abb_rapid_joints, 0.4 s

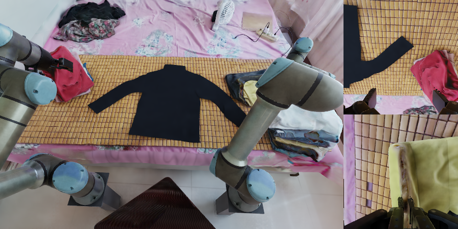R joints 55 -61 90 -142 -92 -47, 680 -699 142, 29 -24 -93, -18 94 -30, 9. L joints 73 -126 111 -105 -82 -16, 380 447 434, 50 2 -87, -4 100 0, 88. Camera -191 -38 992, 55 2 -84, 4 -100 0
T_ROB_R: MoveAbsJ [55.3,-60.5,89.9,-141.7,-92.3,-47.1], vmax, fine, tool0;
T_ROB_R: g_MoveTo 9.0;
T_ROB_L: MoveAbsJ [73.5,-126.0,111.2,-104.6,-81.6,-15.7], vmax, fine, tool0;
T_ROB_L: g_MoveTo 87.6;

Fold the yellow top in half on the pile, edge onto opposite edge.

T_ROB_R: MoveAbsJ [55.5,-61.1,90.5,-142.2,-92.6,-47.2], vmax, fine, tool0;
T_ROB_R: g_MoveTo 0.2;
